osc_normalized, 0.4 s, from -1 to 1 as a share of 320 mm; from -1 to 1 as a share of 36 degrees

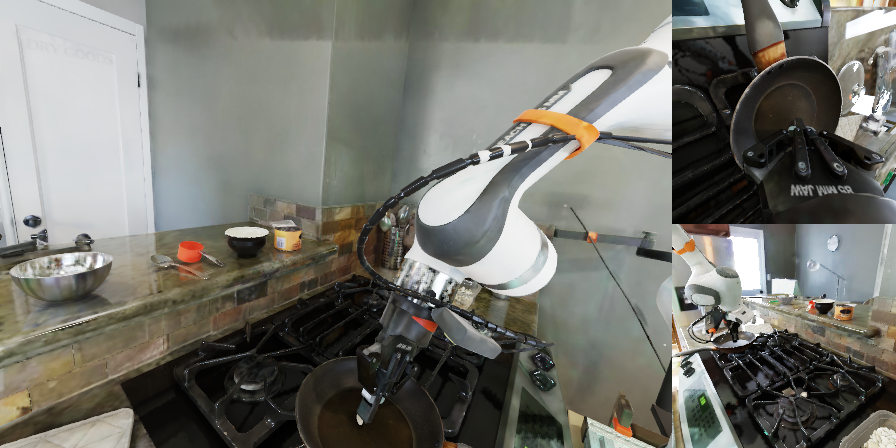R 376 205 90, 12 47 -87, 23 84 49, 2. Camera 230 501 417, 60 -78 -19, -78 -62 8

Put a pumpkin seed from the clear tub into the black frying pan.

[0.000, 0.000, 0.000, 0.000, 0.000, 0.000, 0.97]
